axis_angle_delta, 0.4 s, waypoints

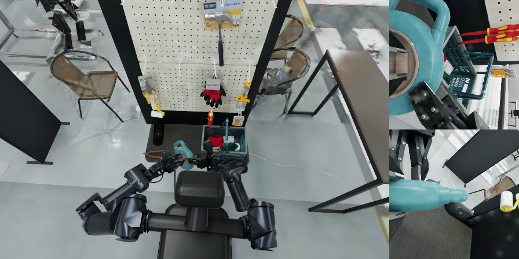R 409 48 237, 41 73 -55, 62 -66 -42, 43. L 410 107 215, 61 -68 -41, -76 -65 -3, 26. Camera -101 -5 1374, 53 3 -85, 6 -100 0

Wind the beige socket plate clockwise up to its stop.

right position: 0.0 0.0 0.0; gripper: 0.0
left position: -1.2 -0.7 -0.5; rotation: 0.61 -0.68 -0.41 50.0; gripper: 0.0
